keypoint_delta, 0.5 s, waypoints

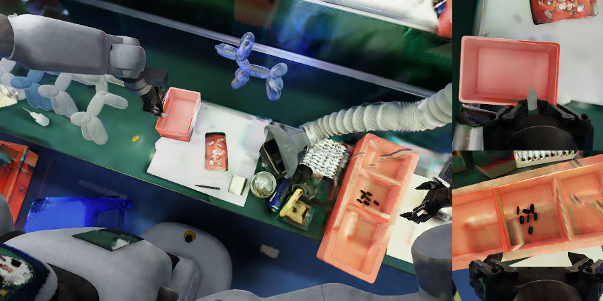R 543 816 124, -8 99 7, 63 0 77, 100. L -227 853 438, 9 100 -1, -17 1 -99, 16. Camera 966, 0 94 33, 100 0 0

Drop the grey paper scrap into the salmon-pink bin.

R500500500497500497503500504 L539502516515499503509499494
